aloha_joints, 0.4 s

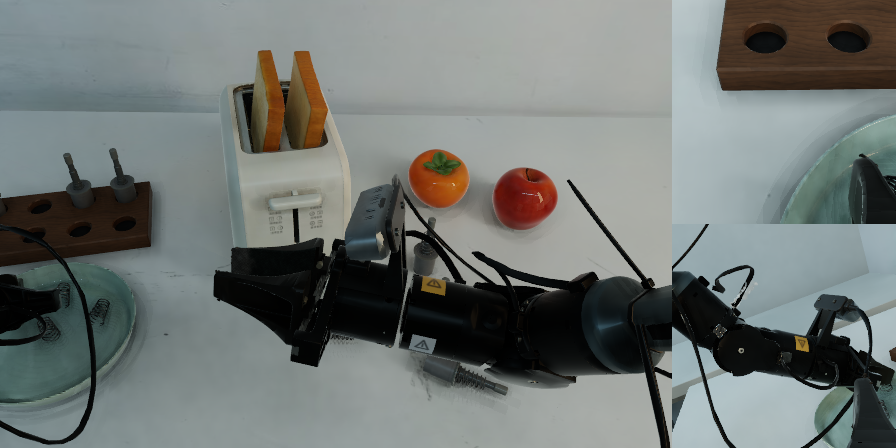R joints 33 114 -55 -46 -68 39, 313 94 181, 23 97 5, 93 -20 -29, 29. L joints 10 103 -36 0 -29 -3, 413 366 41, 80 14 -59, 17 -98 -1, 15. Camera 19 29 507, 73 -2 -68, -1 -100 2
[0.180, 1.803, -0.621, -0.003, -0.506, -0.046, 0.15, 0.584, 1.990, -0.963, -0.811, -1.192, 0.681, 0.29]

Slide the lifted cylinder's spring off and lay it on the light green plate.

[0.179, 1.817, -0.613, -0.011, -0.524, -0.047, 0.10, 0.577, 1.993, -0.949, -0.825, -1.179, 0.688, 0.30]
